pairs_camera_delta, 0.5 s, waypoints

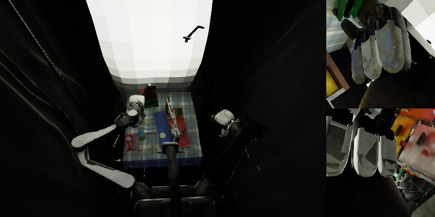R 339 111 1151, -47 52 71, 37 85 -38, 85, tips 37 131 72, 41 19 87, 26 79 3, 39 82 -12, 57 74 -22. L -134 15 1208, 41 43 81, -14 -84 52, 41, tips 22 -105 82, 23 -43 87, 19 -76 14, 35 -76 4, 52 -75 -7. Camera 1162, 1 -52 -85

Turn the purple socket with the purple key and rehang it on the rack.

R: position x=+0 y=+0 z=+0 grip=+3 index index_x=+0 index_y=+1 index_z=+0 little little_x=+0 little_y=+0 little_z=+0 | L: position x=-65 y=-4 z=-4 rotation rx=-6.5 ry=-23.1 rz=+14.7 grip=+10 thumb thumb_x=+0 thumb_y=-2 thumb_z=+0 index index_x=+0 index_y=+2 index_z=+0
